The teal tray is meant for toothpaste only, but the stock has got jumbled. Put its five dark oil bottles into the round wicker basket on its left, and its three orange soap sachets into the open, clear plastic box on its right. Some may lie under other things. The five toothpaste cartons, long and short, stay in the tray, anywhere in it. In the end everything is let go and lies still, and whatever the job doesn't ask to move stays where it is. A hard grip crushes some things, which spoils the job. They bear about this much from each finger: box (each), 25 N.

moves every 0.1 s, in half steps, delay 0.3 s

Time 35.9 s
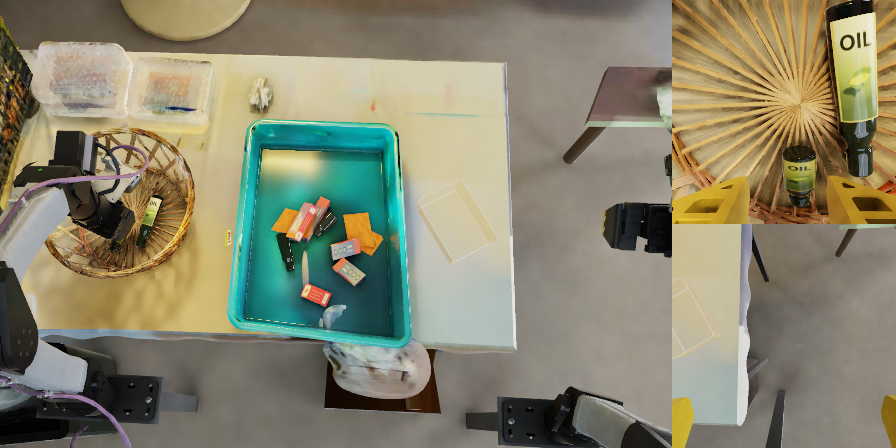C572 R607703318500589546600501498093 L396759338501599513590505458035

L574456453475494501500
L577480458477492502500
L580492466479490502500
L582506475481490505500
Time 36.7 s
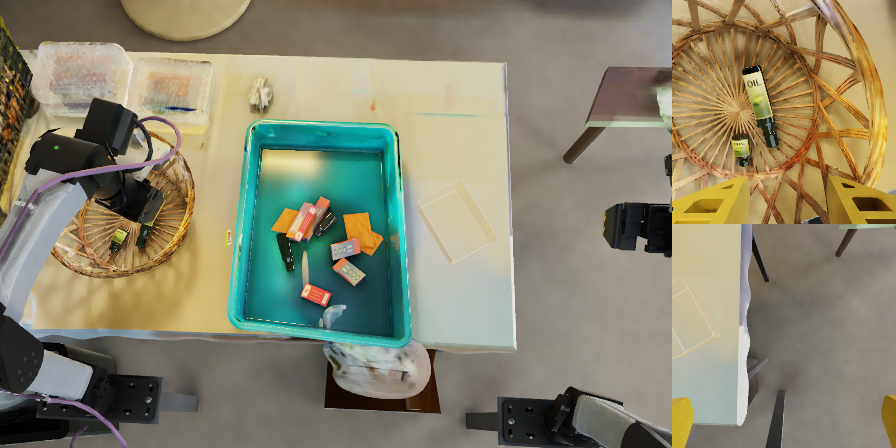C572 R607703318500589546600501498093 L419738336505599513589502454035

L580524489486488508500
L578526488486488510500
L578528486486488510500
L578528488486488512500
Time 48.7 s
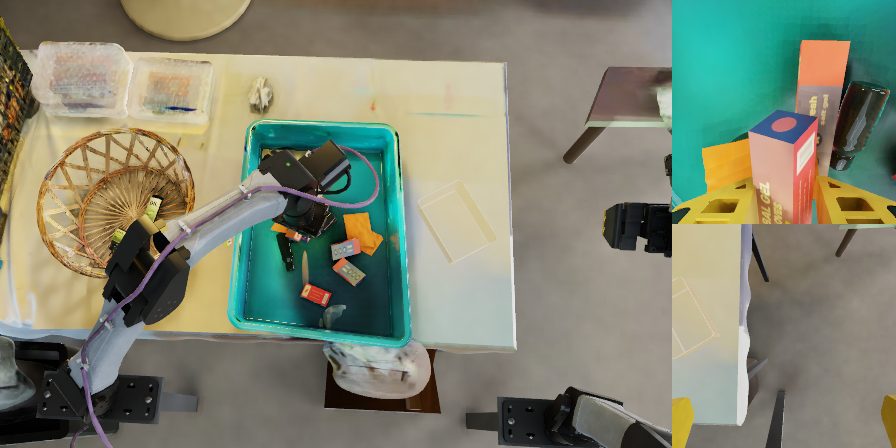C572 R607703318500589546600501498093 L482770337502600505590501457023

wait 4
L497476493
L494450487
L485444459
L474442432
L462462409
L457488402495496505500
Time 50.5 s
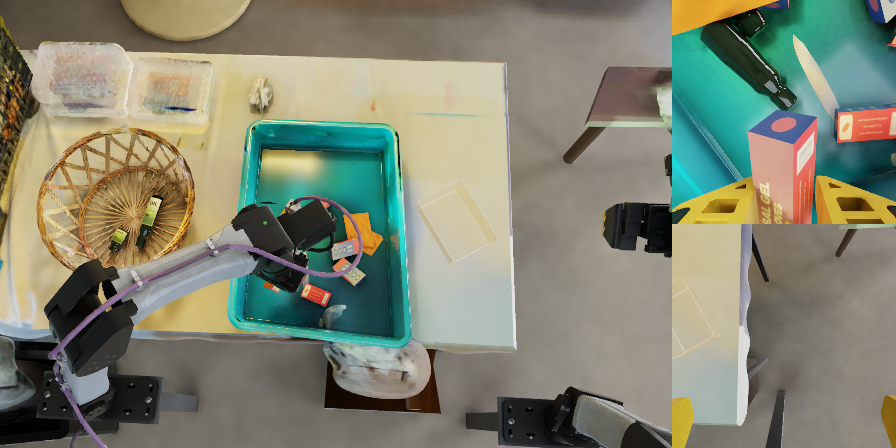C572 R607703318500589546600501498093 L474761310501600504588501453023

L489544482500494500500
L496536491502494498500
L496532497502494498500
L494534497502494498500
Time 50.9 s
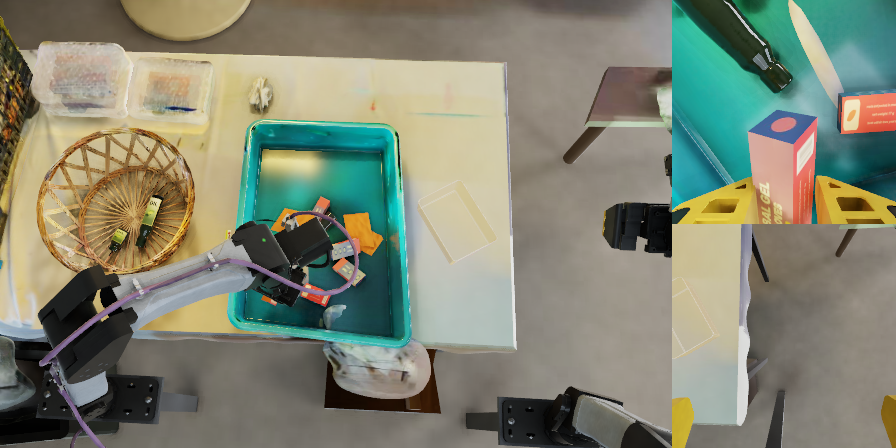C572 R607703318500589546600501498093 L473766306501600505589501455023

L493536497
L491536496
L491536496499494504500
L489540494499494504500
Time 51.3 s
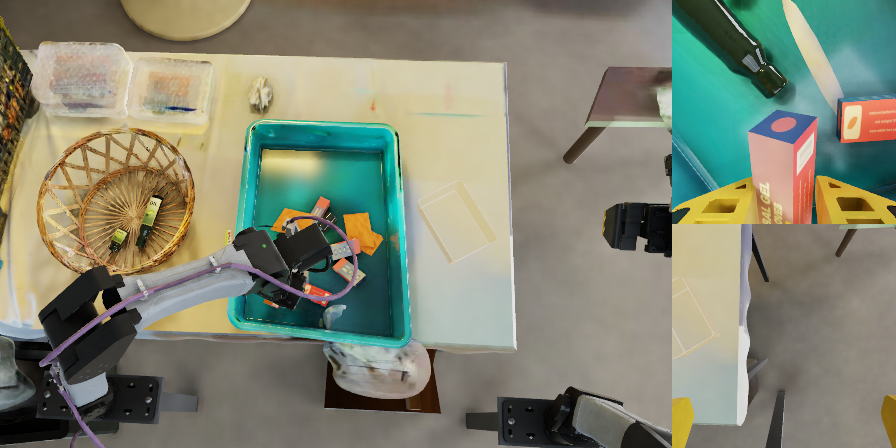C572 R607703318500589546600501498093 L474769306503600506589500455023

L487538493497496506500
L483538491497496507500
L485534493497496507500
L483534493497496507514
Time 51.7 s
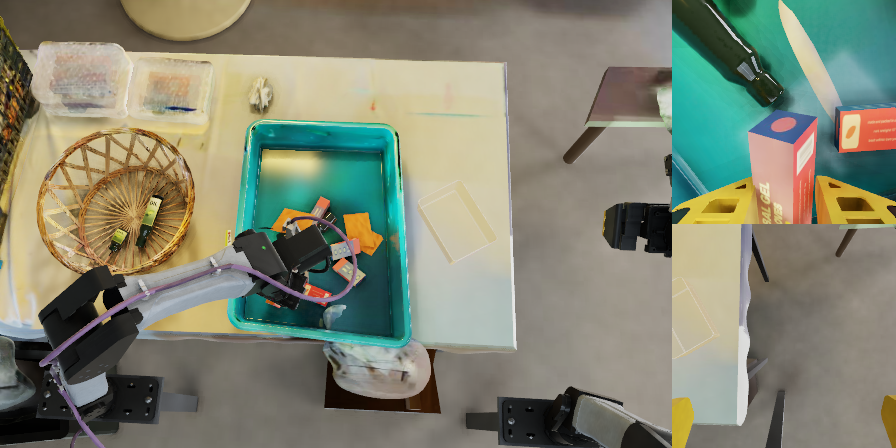C572 R607703318500589546600501498093 L475770306505600507590499455023

L483534491497496507512
L483534491497496507507
L483530493497496507500
L489524496497496506500
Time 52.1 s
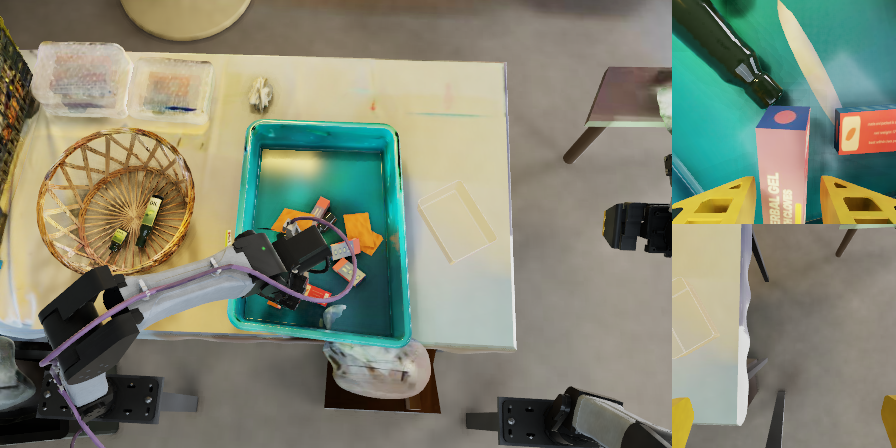C572 R607703318500589546600501498093 L475770306505600507590499455032

L493516497
L494510497
L494504499
L496502499
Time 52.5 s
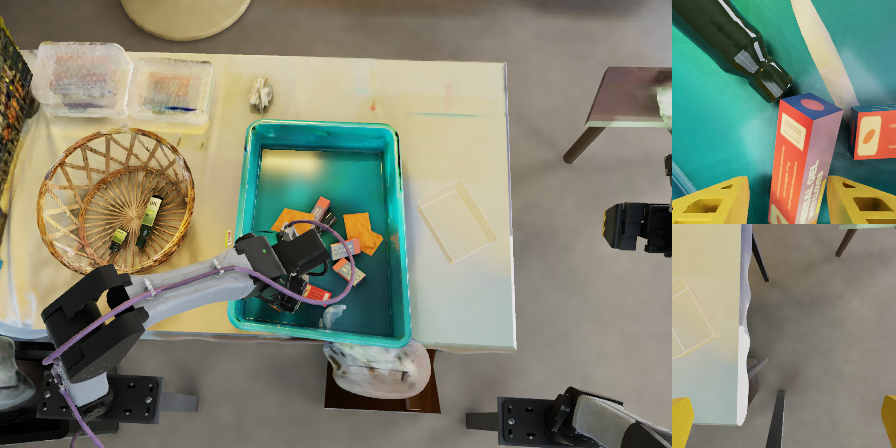C572 R607703318500589546600501498093 L473774306503600506590500457036

L496502499
hold
hold
hold
hold
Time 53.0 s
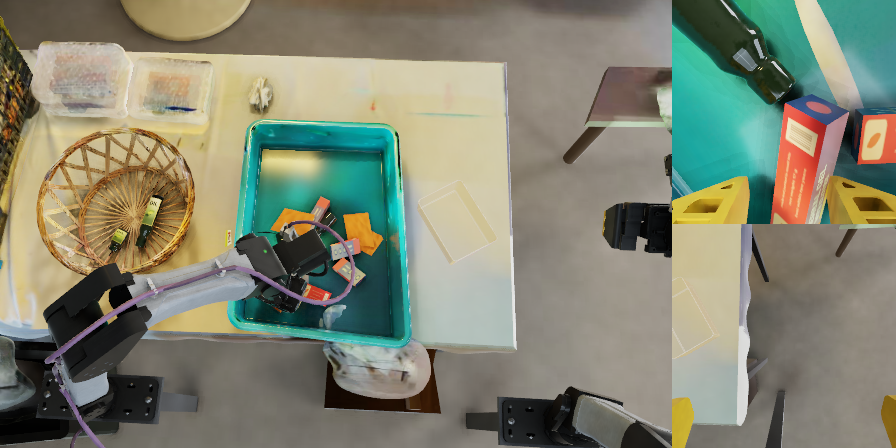C572 R607703318500589546600501498093 L473774305503600506591500457036

hold
hold
hold
L500466500
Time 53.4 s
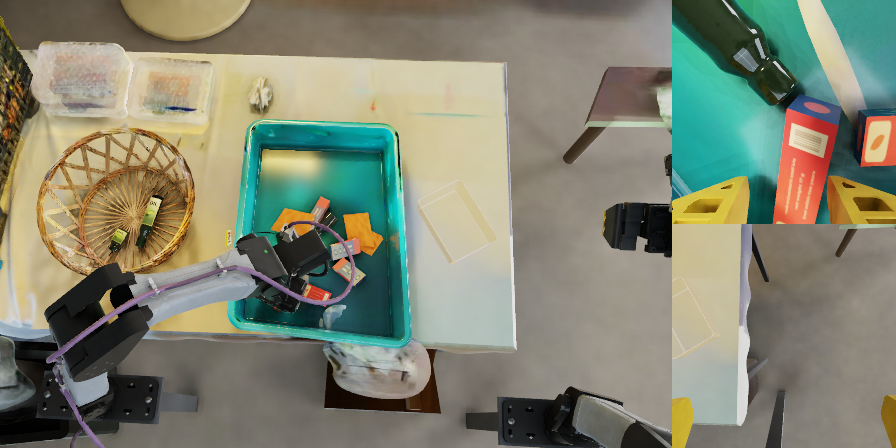C572 R607703318500589546600501498093 L473775306502600506591500458036

L500436500
L500402508500494500500
L505370519500488498500
L502378523503474496500
L492398519500460498500
L480424519500450500500
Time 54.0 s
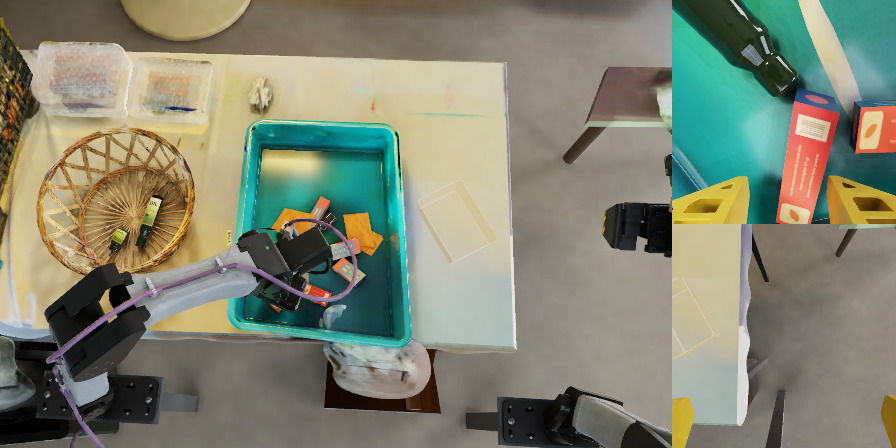C572 R607703318500589546600501498093 L474768306501600505591501458036

L480438521498444500500
L485446526500442500500
L489454528500440500500
L492464533500440500500
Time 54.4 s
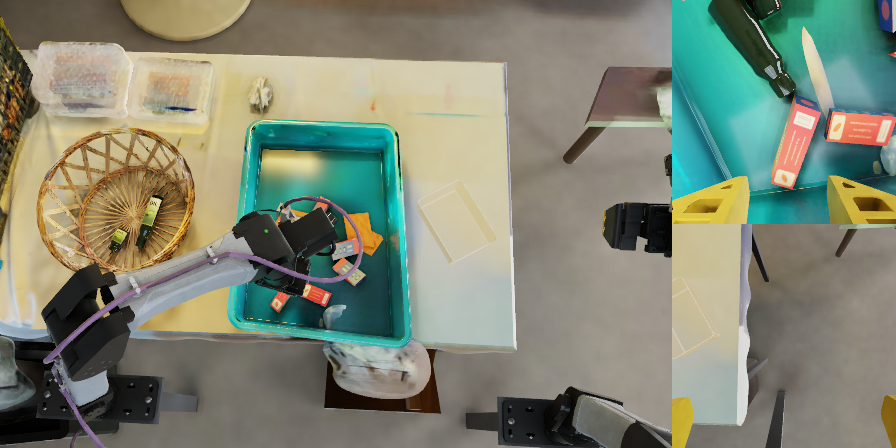C572 R607703318500589546600501498093 L475759310501600506596501474036

L492478533498440502500
L493498539497446504500
L495506540497454504500
L496506534499464504500
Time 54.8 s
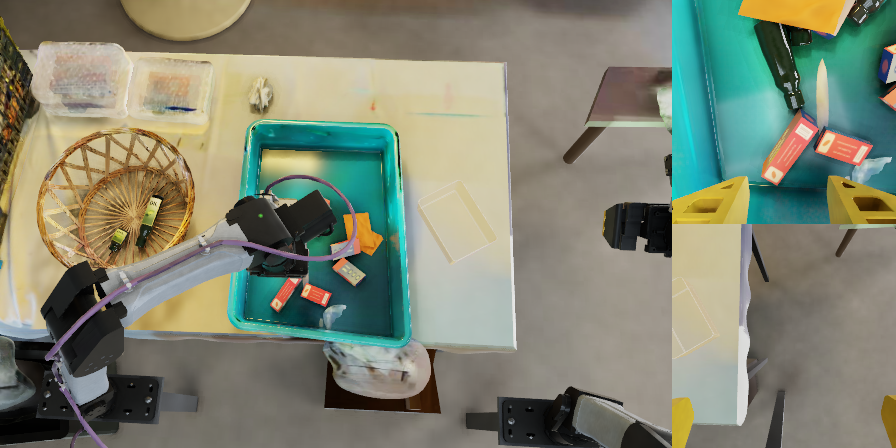C572 R607703318500589546600501498093 L475754314501600507600499501036

L497508524500476502500
L499506516500486500500
L501506515500492500500
L503508515
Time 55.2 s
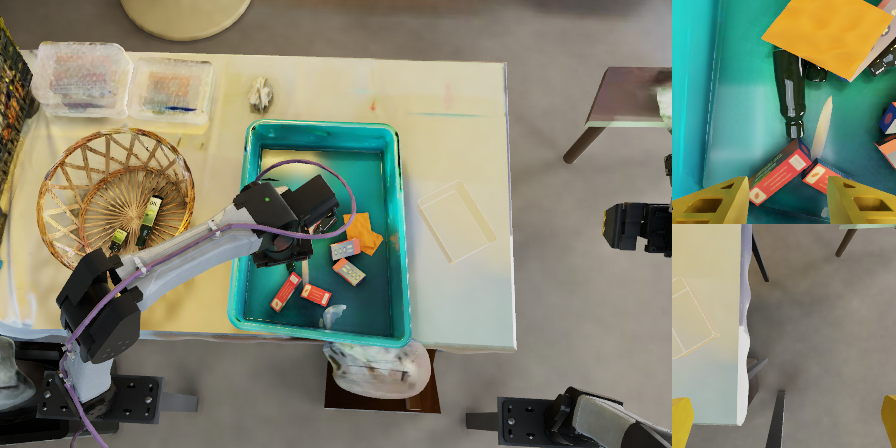C572 R607703318500589546600501498093 L475757320498600506598501522036

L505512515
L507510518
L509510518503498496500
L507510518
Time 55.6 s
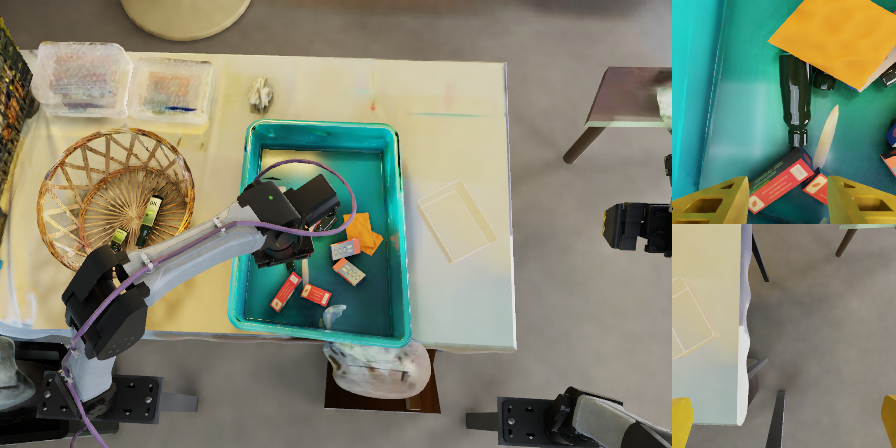C572 R607703318500589546600501498093 L474759320496600505597503525036

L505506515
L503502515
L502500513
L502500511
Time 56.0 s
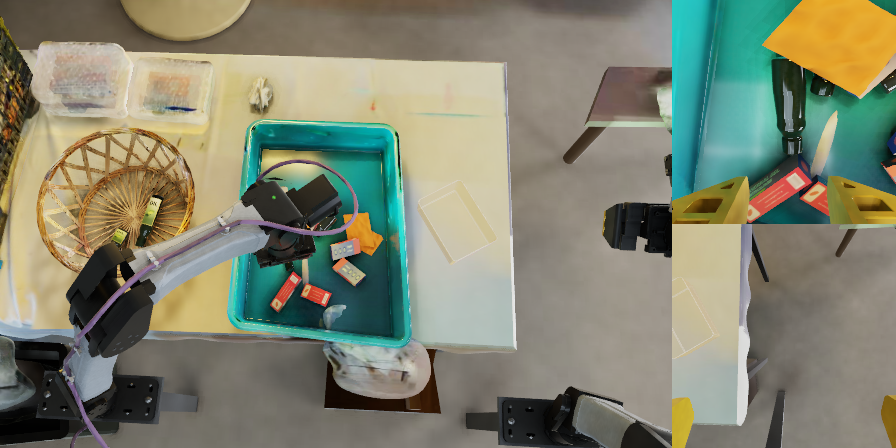C572 R607703318500589546600501498093 L475761321496600505597502525036

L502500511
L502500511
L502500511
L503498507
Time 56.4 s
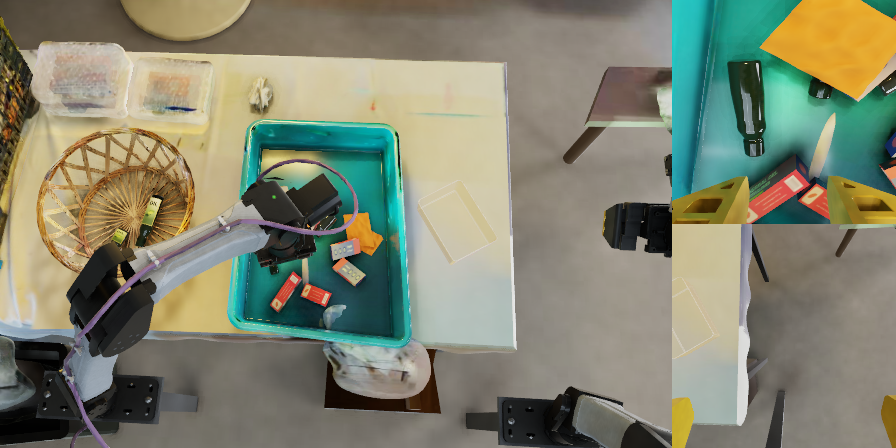C572 R607703318500589546600501498093 L475761321497600505597502526036

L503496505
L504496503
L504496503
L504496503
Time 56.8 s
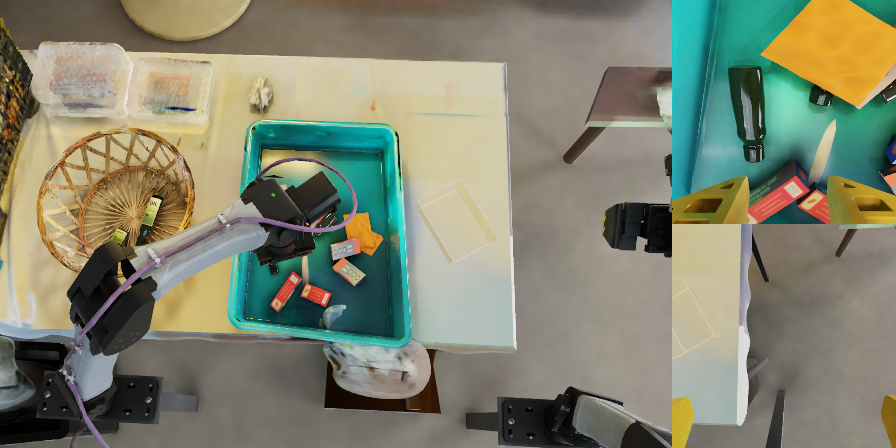C572 R607703318500589546600501498093 L475762322497600505596502526036

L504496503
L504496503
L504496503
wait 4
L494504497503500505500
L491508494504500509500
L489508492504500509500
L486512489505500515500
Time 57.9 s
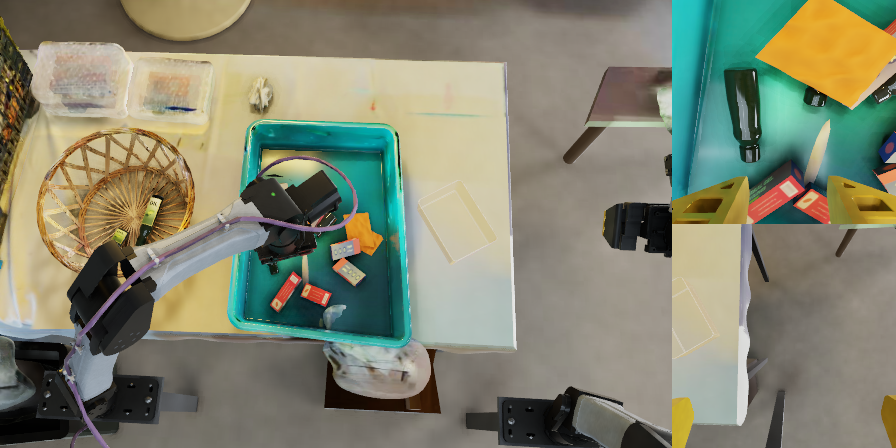C572 R607703318500589546600501498093 L475761323497600506596501526036

L482516486505500519500
L485518483503500519500
L481518480504500523500
L477514481505498525500
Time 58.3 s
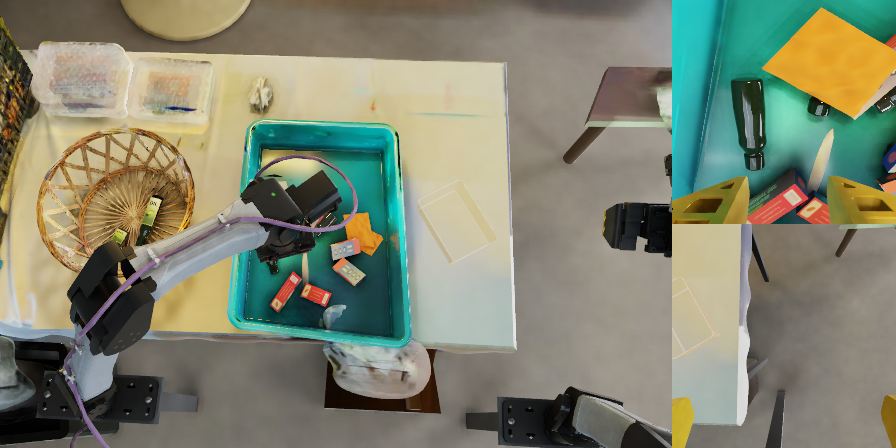C572 R607703318500589546600501498093 L474761324494599509596503526036

L477510481504498523500
L475508481503498525495
L473508483505498527495
L475506483503498525500
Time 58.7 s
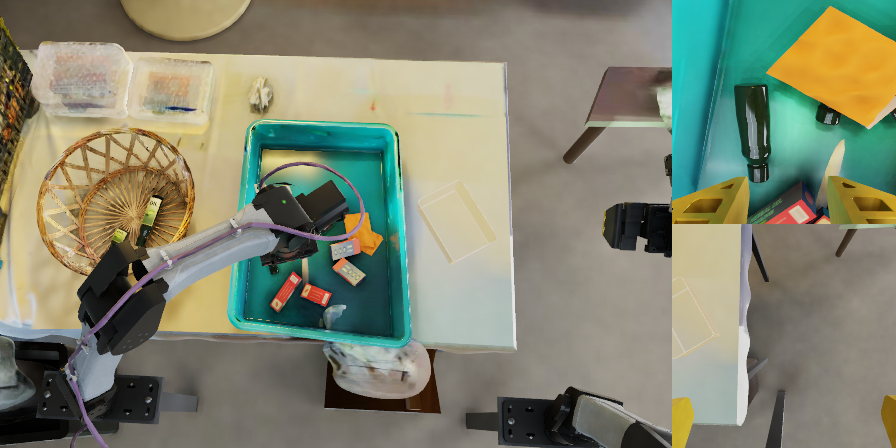C572 R607703318500589546600501498093 L474765324487598513596509526036

L475510483501498525500
L472510485501498525500
L474508485502498521500
L477502483501498518500
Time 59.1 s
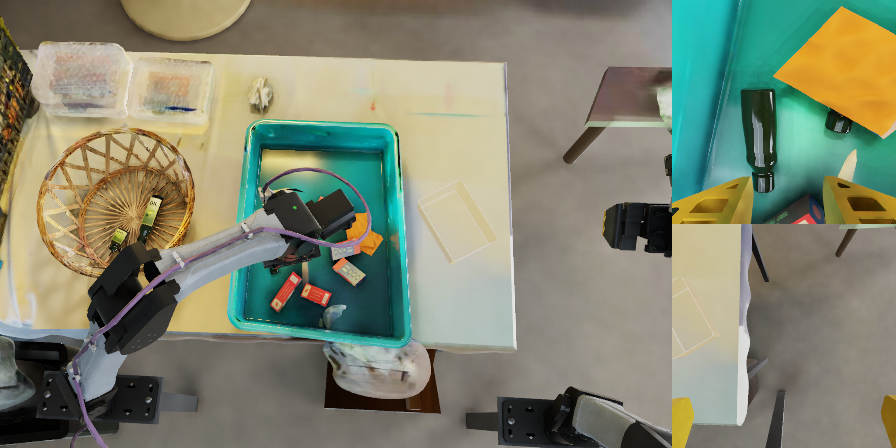C572 R607703318500589546600501498093 L473766323480597516595515526031

L479498482499498514500
L479498482497498514500
L479498480496498511500
L479498480496500511500
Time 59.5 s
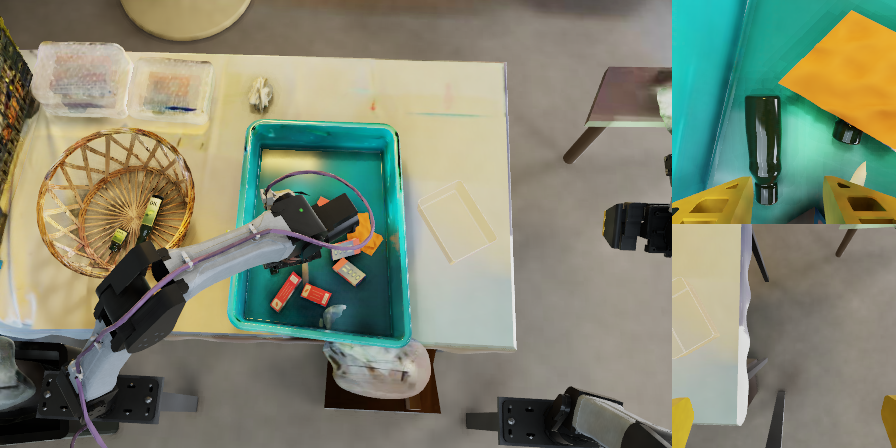C572 R607703318500589546600501498093 L472768324475595518594519527031

L483498483496500509500
L486500487497500507500
L489500492
L493500497
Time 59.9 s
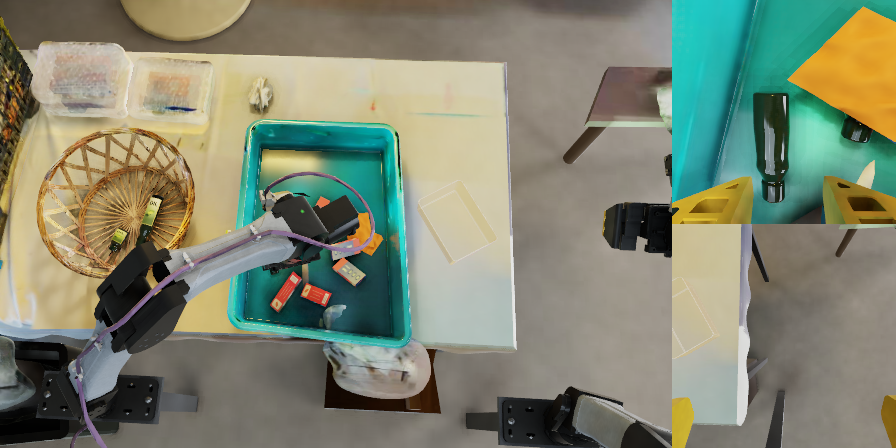C572 R607703318500589546600501498093 L471768323473595518594522527031

L496502497
hold
hold
hold
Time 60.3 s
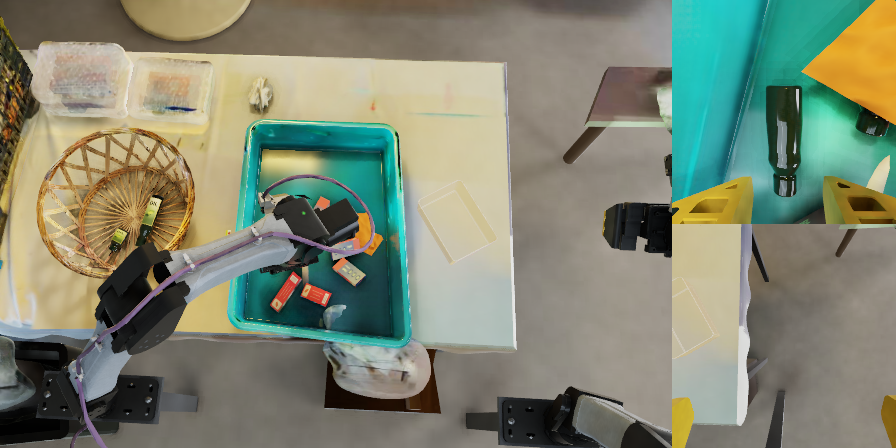C572 R607703318500589546600501498093 L470767322470594516593524527031

L498508500
L496514501
L496514501
L495516505
L496516509
L495518513503498496500
L501518516505498495500
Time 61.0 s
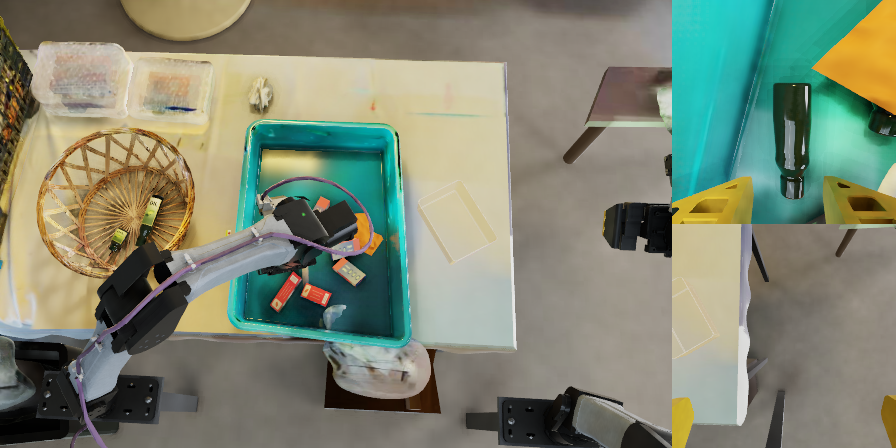C572 R607703318500589546600501498093 L468769321469594515593527527031

L506518520505500493500
L506516520505500493500
L505520519503500493500
L504522521503500493500
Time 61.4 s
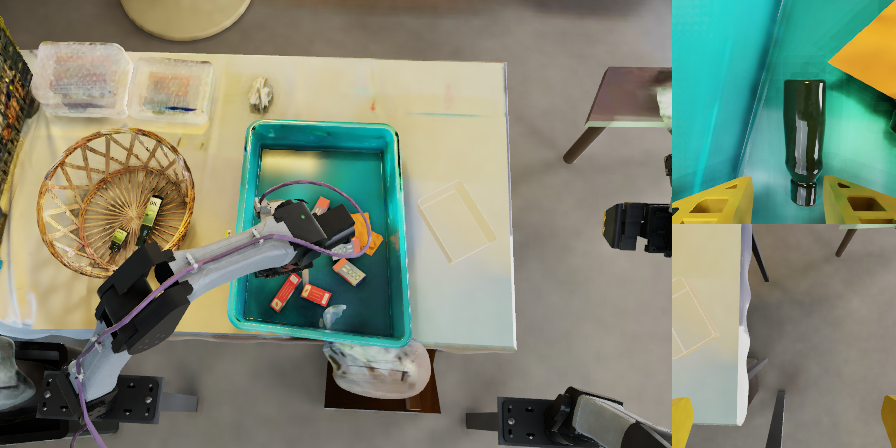C572 R607703318500589546600501498093 L467770320467593514592529527031

L504520521503500493500
L509522518503500493500
L513524517503502493500
L512524514503502493500
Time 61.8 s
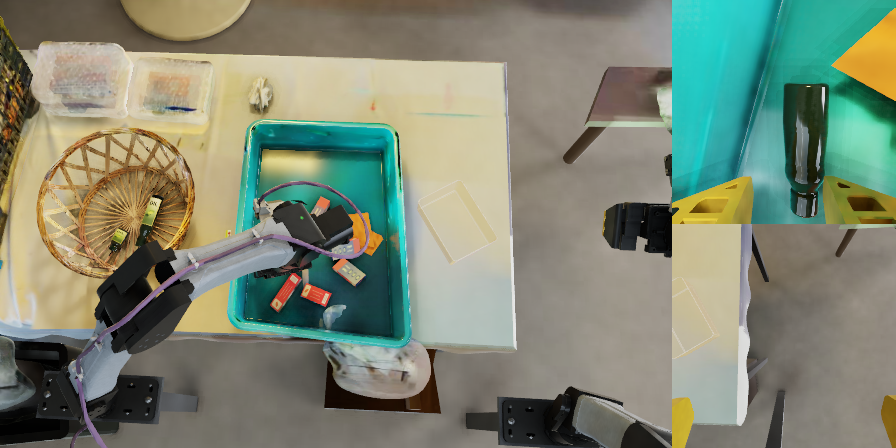C572 R607703318500589546600501498093 L466772320467593515592528527031

L510520514503502494500
L508516514503502494500
L510512514503502494500
L510510514503502494500
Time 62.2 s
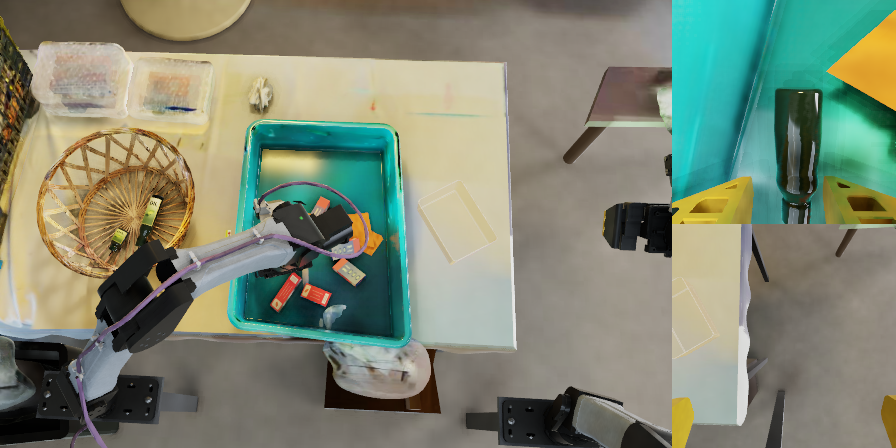C572 R607703318500589546600501498093 L466774321468593515592527528031

L510510514503502494500
L508508512503502494500
L504506509
L501504506
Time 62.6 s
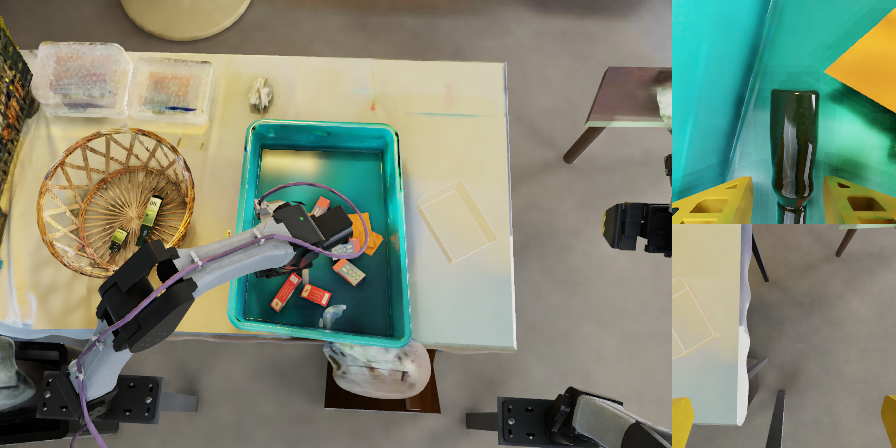C572 R607703318500589546600501498093 L467774321468594515592527528031

L501500504
hold
hold
hold
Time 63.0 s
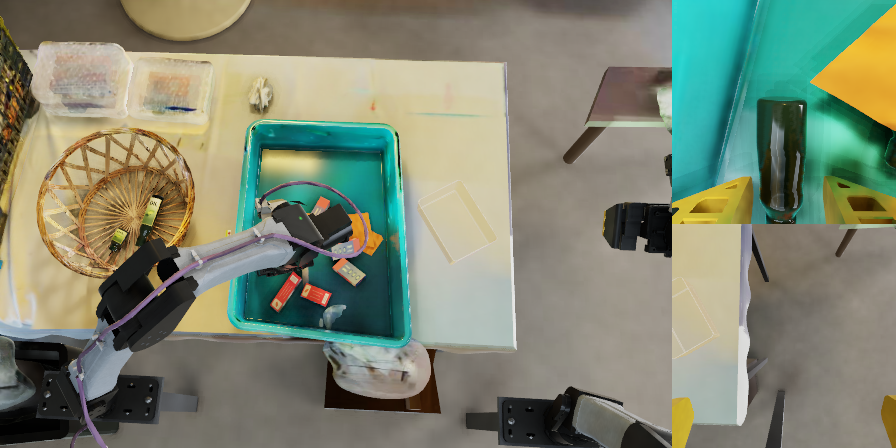C572 R607703318500589546600501498093 L468776322470594517593525527031

L500498500500500500495
L500498500500500500495
L500498500500500500494
L500498500500500500494
L500498500500500500494
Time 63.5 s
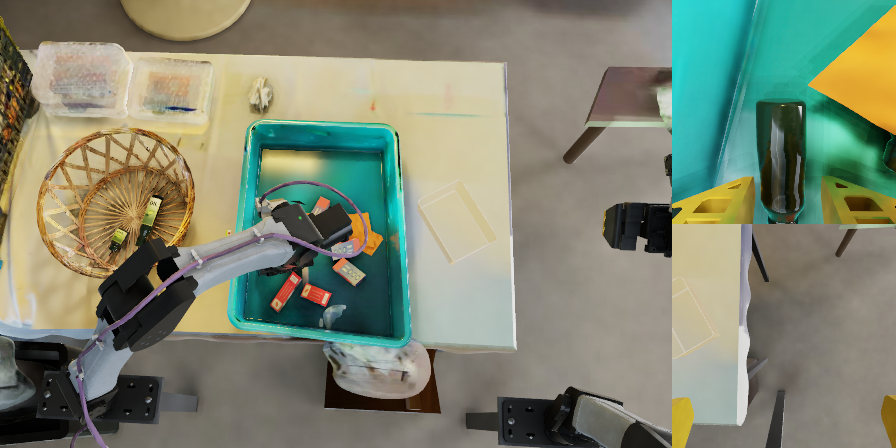C572 R607703318500589546600501498093 L468776323470594517593524527027

L500498500500500500494
L500498500500500500495
L500498500500500500495
L500470500500500500507
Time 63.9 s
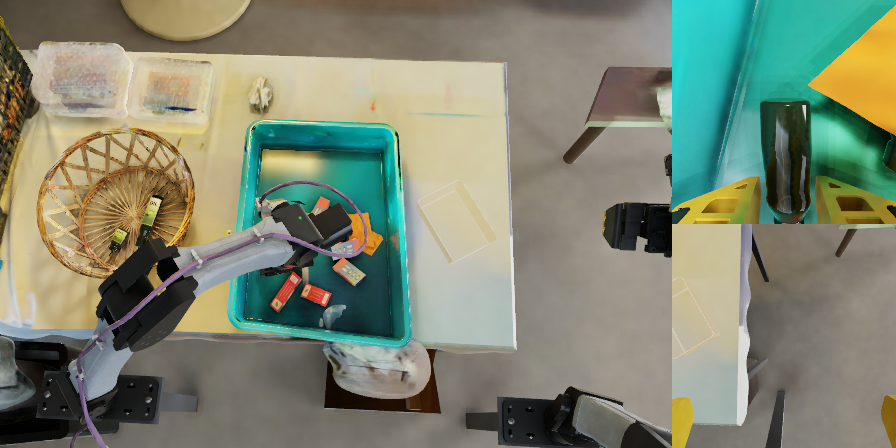C572 R607703318500589546600501498093 L468776323470594517593524527023

L498444500
L487404504498504500500
L478366508498510500500
L457350514498516498500
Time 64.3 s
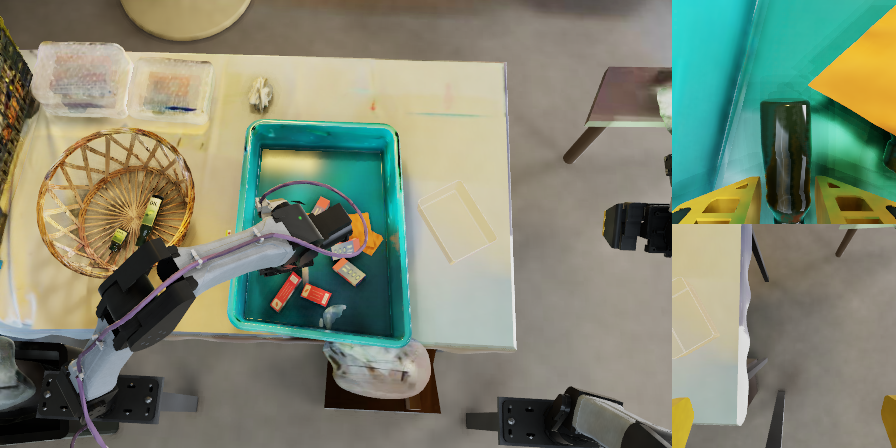C572 R607703318500589546600501498093 L468775322470594517593525527023

L439348519499520496500
L423372518498522498500
L419400517498526500500
L418424515498528502500
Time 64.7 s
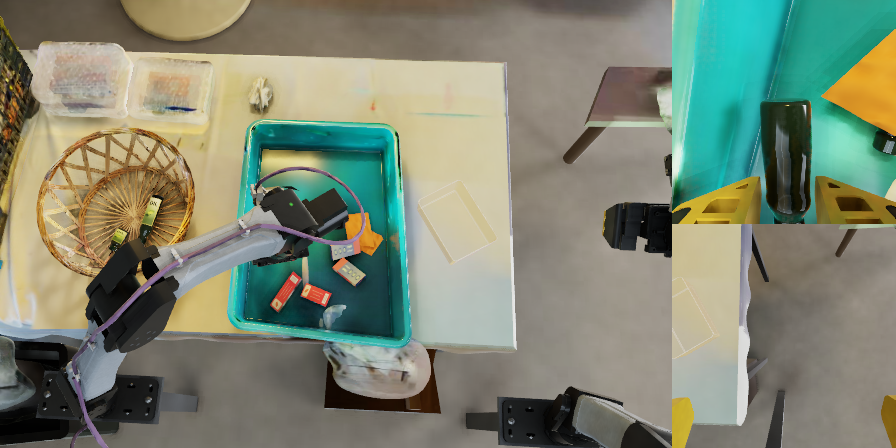C572 R607703318500589546600501498093 L465763325472594517594524523023

L416440513495530503500
L418444515498532502500
L421444520498534500500
L425444522501534496500
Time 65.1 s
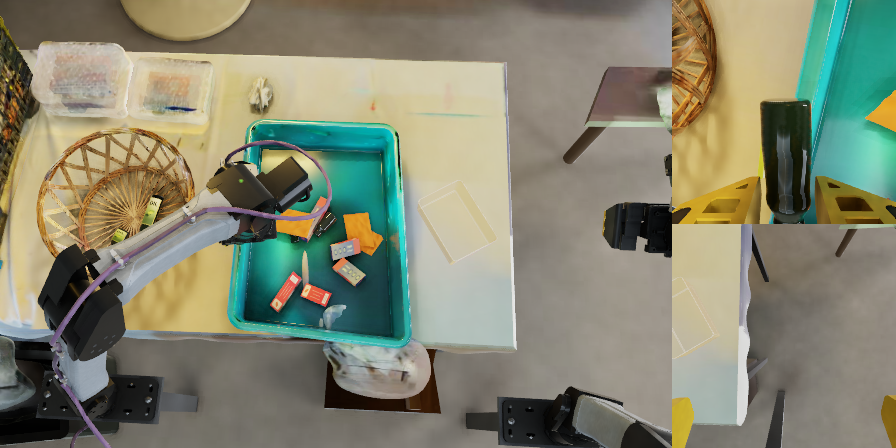C572 R607703318500589546600501498093 L453750330475595519596523514023

L430446527503536493500
L431454530505536493500
L437458533506538491500
L443462534508538489500
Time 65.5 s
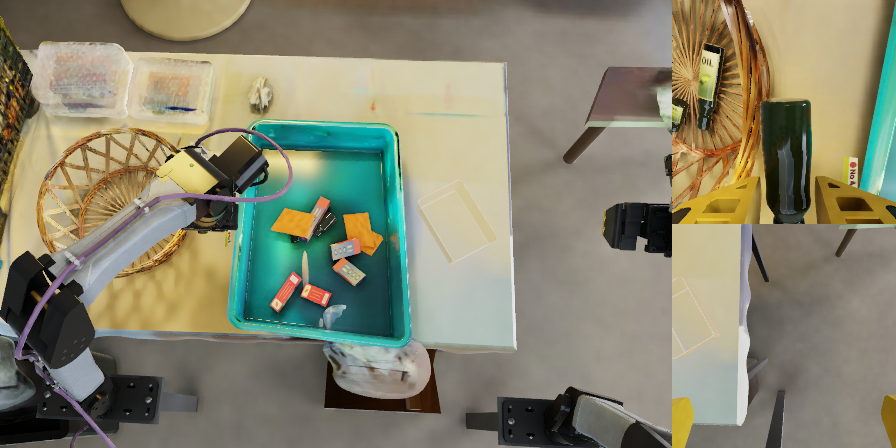C572 R607703318500589546600501498093 L439745333475595518597526501023

L444464536509540487500
L446466537509540487500
L446468539511540486500
L448472539511540486500
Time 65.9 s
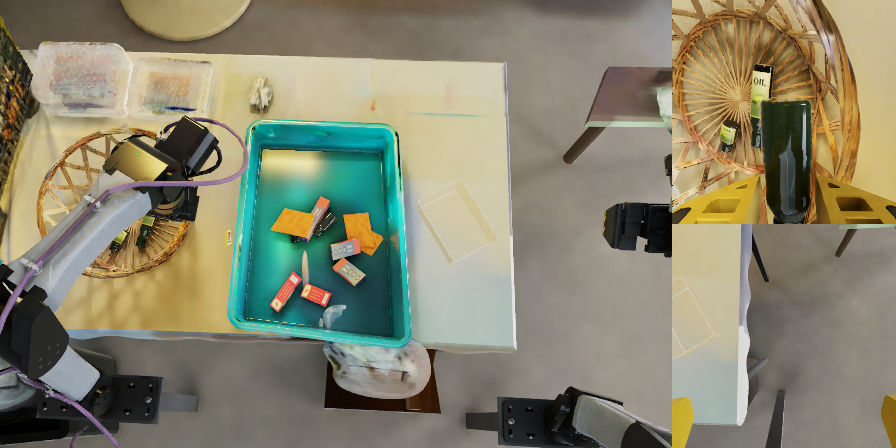C572 R607703318500589546600501498093 L424742337476595519596527488023

L447472541513540486500
L449474543514540488500
L451476546514540488500
L453488544516538489500
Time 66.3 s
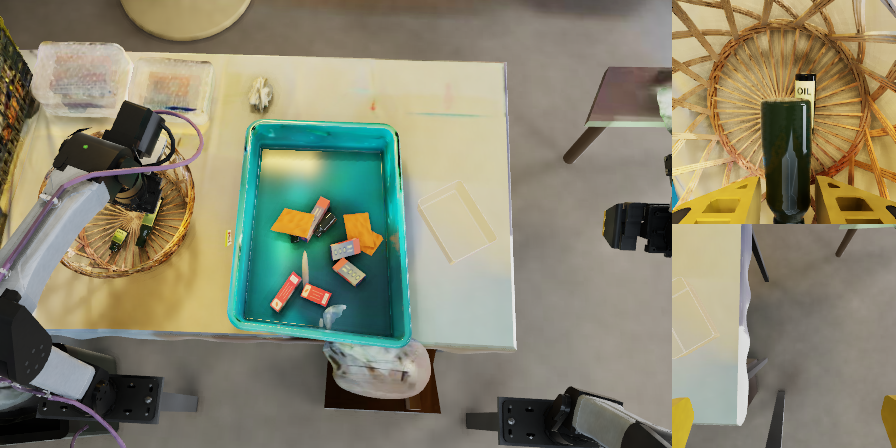C572 R607703318500589546600501498093 L411741341480596520593525474023

L455496546518536489500
L463514544518536489500
L471524547520534490500
L485538546520532490500
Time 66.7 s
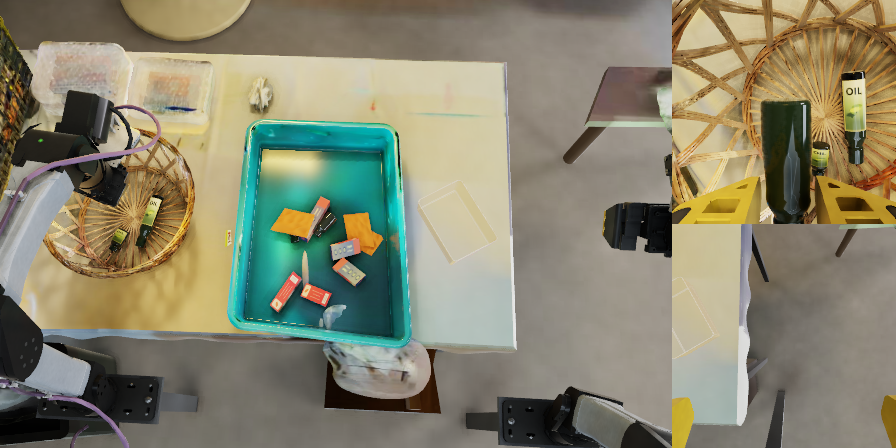C572 R607703318500589546600501498093 L398742345483596522589524462023

L496550544520530490500
L508560542520524490500
L515568541518518489500
L516544542518514489500
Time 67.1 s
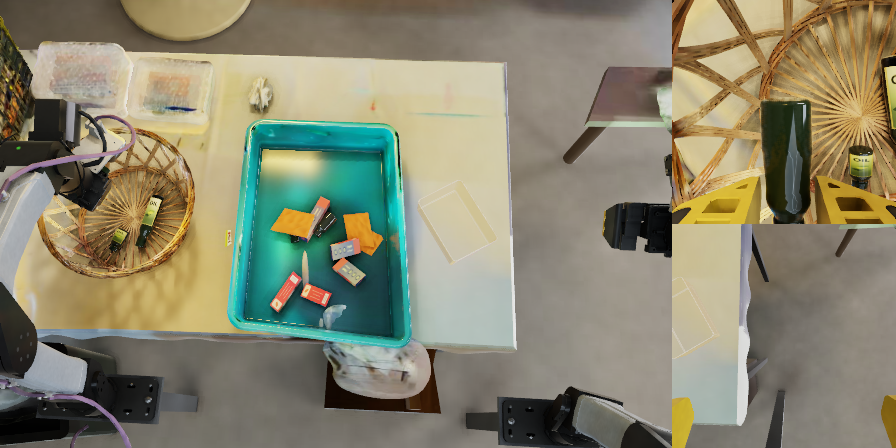C572 R607703318500589546600501498093 L390750347487596524585523452023

L516534542520510490500
L516526542520506490500
L517532538518504491500
L516528534514504490500
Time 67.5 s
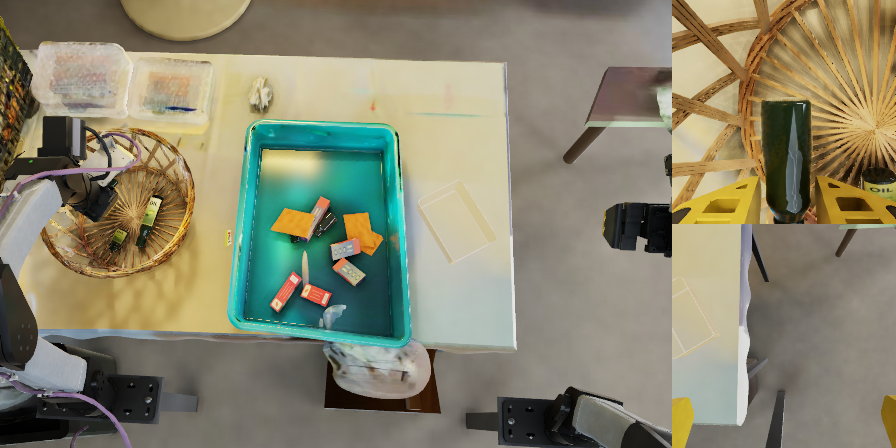C572 R607703318500589546600501498093 L389762347490596525581523446023

L516522532514504490500
L516514532516504491500
L517512530514504490500
L517512528514504490500
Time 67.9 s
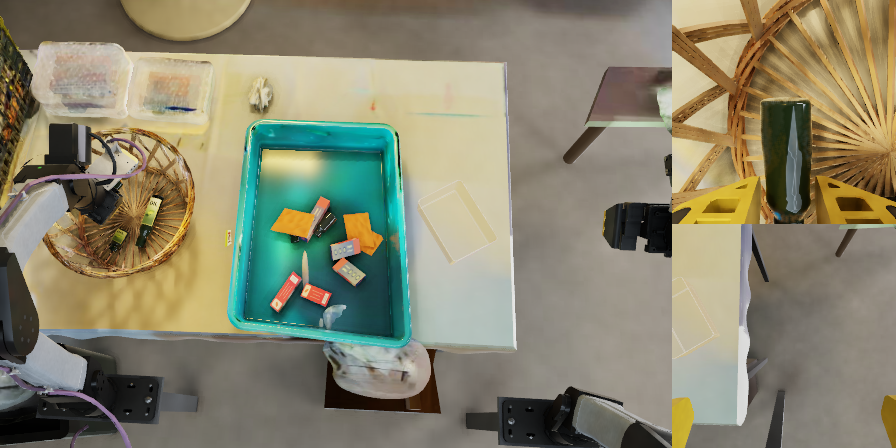C572 R607703318500589546600501498093 L389768348490596526581523446023

L517512528512504490500
L516512525512504490500
L518512526512504490500
L516506523512504490500
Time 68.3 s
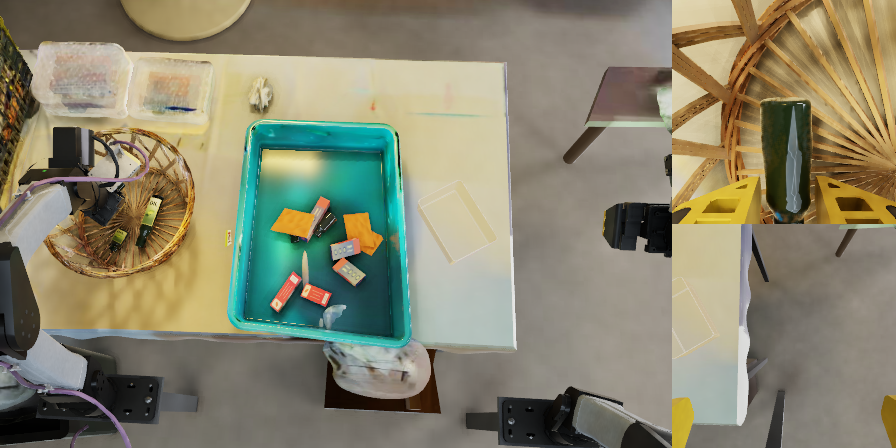C572 R607703318500589546600501498093 L389771349490596527581524446023

L516500523512504490514
L518496526512504490512
L516494523512504490507
L516496521510502490500
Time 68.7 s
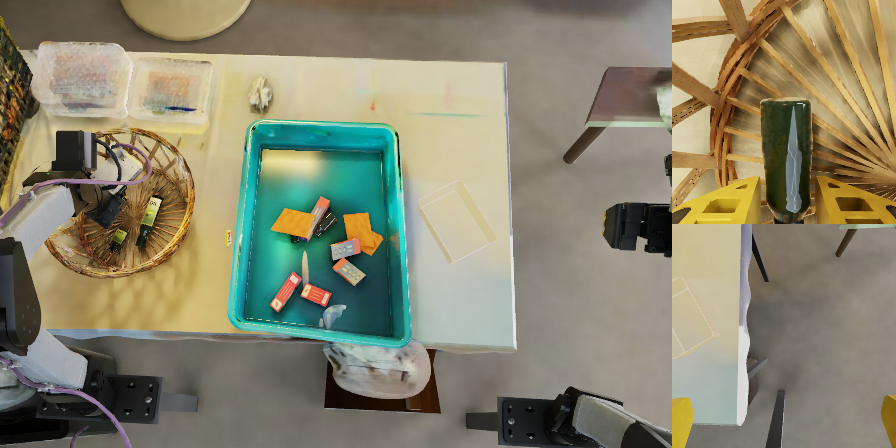C572 R607703318500589546600501498093 L389773349490596528581524446025

L517496519510504490500
L515496517508502491500
L510498512505502495500
L507498507
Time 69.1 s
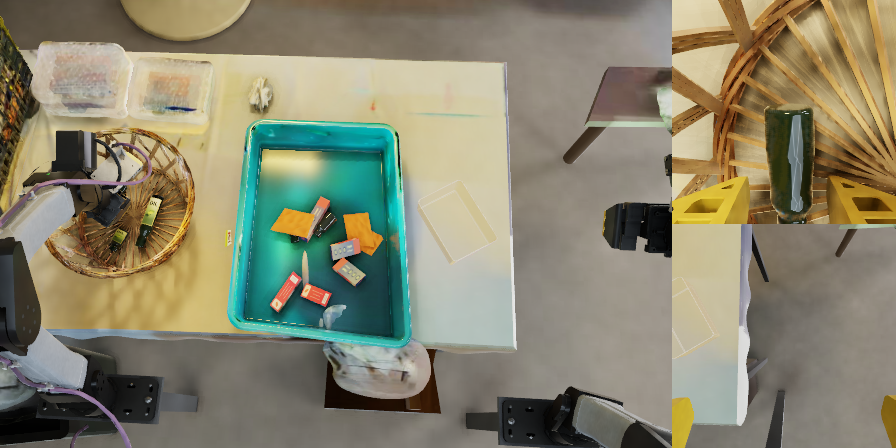C572 R607703318500589546600501498093 L390773350491595530581524446035

L503498505
hold
hold
hold
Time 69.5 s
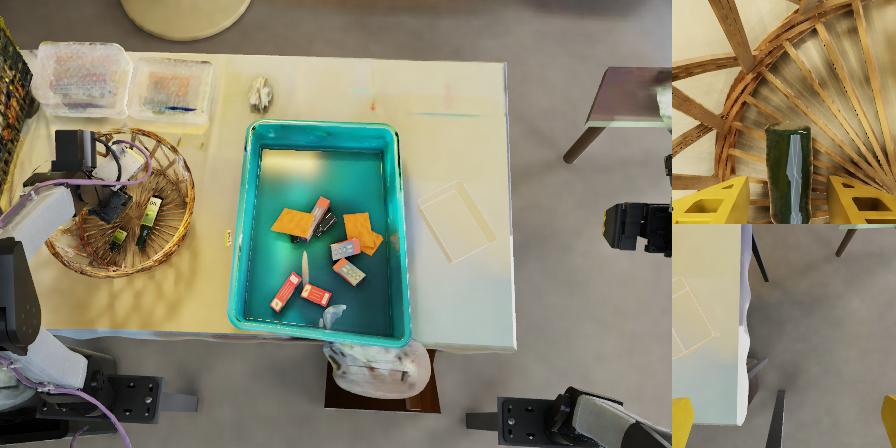C572 R607703318500589546600501498093 L391773352494594532581523446035

R480516506498496500500 L500470500
R463532513496492497500 L500440502
R452544517496488497500 L498412502
R455540522499488496500 L498388500
R465530522503492494500 L499380494
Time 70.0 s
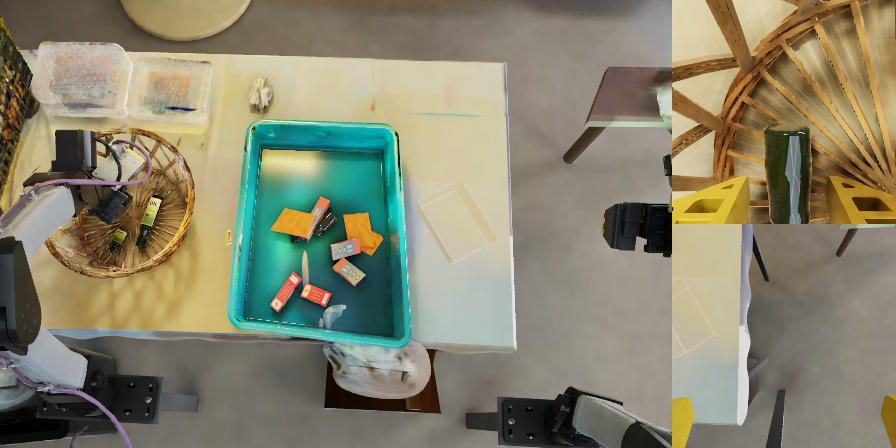C572 R606704318499589545600501499093 L391773352495595532581523446035

R467526524503490494494 L501378486
R465530524503490494494 L500384480
R465530524501488494500 L499388473
R460538527499486494492 L499386471
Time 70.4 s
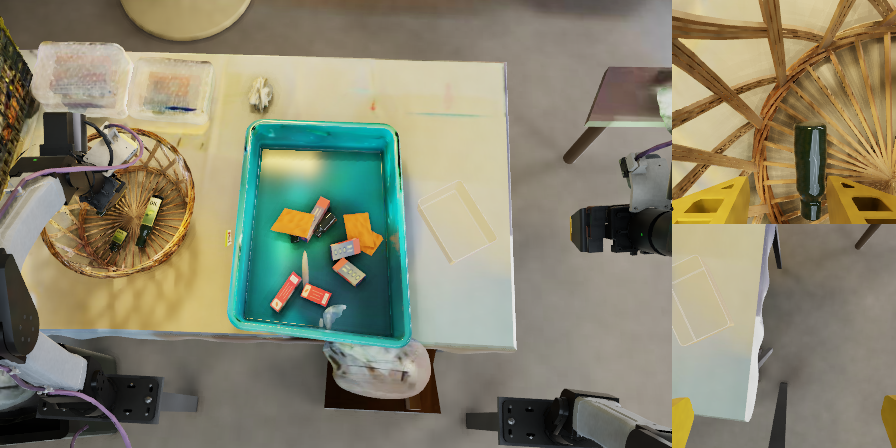C572 R597711320495592540600501509092 L391760355494594534581524446035

R458542529497482493492 L500384469
R466542528497486495500 L500400469
R460546529497482495493 L500430467
R454550530497478495493 L500458465
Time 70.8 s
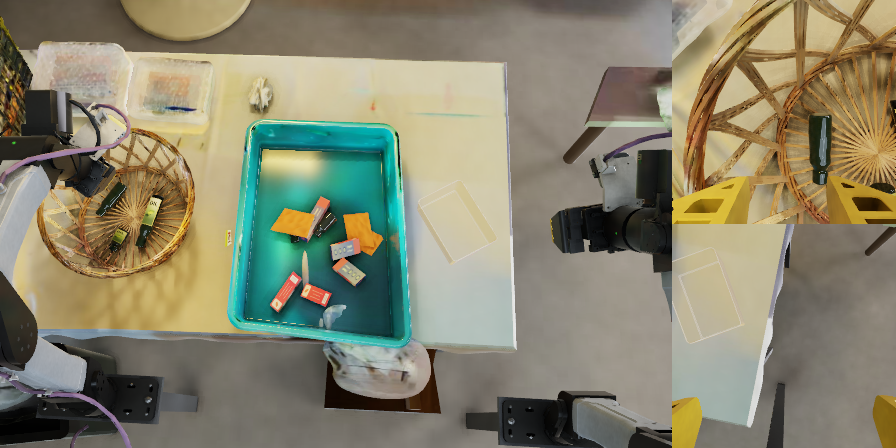C572 R590716322493592539598500518082 L391746356494594534581524446035

R443558532495472495490 L500470467
R439562533495470495493 L501468476
R439562533495468495489 L500466480
R437560533497468495492 L499466482
